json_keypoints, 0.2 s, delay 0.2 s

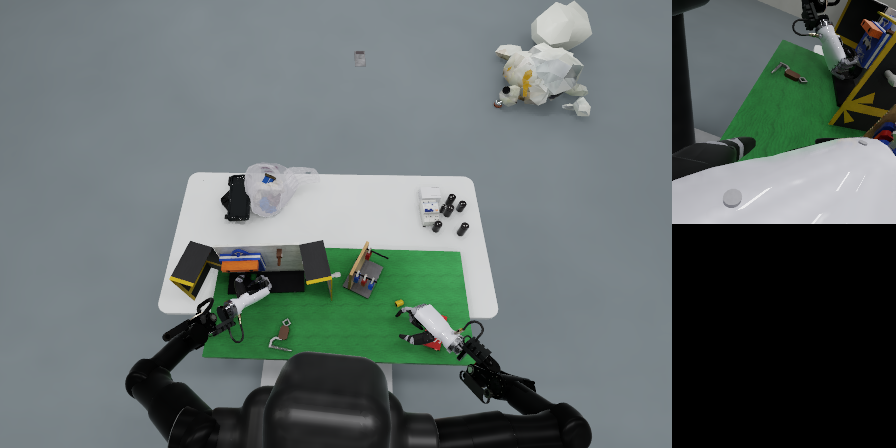R 290 -210 176, -9 94 -33, 93 20 30, 50, tips -57 106 188, -62 177 204, -63 120 151, -83 124 141, -103 129 132. L 468 276 72, 89 25 -37, 3 -86 -50, 46, tips 35 107 188, 38 187 198, 43 126 147, 64 131 139, 85 135 132. Camera 34 -18 1286, 47 1 -88, 4 -100 1
{"right": {"points": [300.6, -322.8, 215.8, 257.0, -217.1, 165.2, 322.4, -203.3, 186.4], "thumb": [-56.6, 105.7, 187.7], "index": [-61.5, 177.0, 203.6], "middle": [-63.1, 119.7, 150.6], "ring": [-83.2, 124.5, 140.8], "little": [-103.4, 129.3, 131.8]}, "left": {"points": [361.1, 246.2, 116.6, 469.3, 247.5, 55.2, 467.4, 304.1, 88.2], "thumb": [35.3, 106.7, 187.9], "index": [37.8, 186.6, 197.9], "middle": [43.0, 126.4, 146.6], "ring": [64.4, 131.3, 139.4], "little": [85.4, 134.8, 132.2]}}

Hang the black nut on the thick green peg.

{"right": {"points": [300.7, -322.7, 215.8, 254.4, -217.6, 164.3, 325.2, -202.6, 187.3], "thumb": [-56.6, 106.0, 187.6], "index": [-61.6, 176.7, 203.6]}, "left": {"points": [358.1, 246.6, 118.9, 465.8, 243.4, 54.4, 464.6, 307.2, 91.6], "thumb": [35.3, 106.5, 187.9], "index": [37.7, 187.9, 197.8], "middle": [42.9, 126.4, 146.4]}}
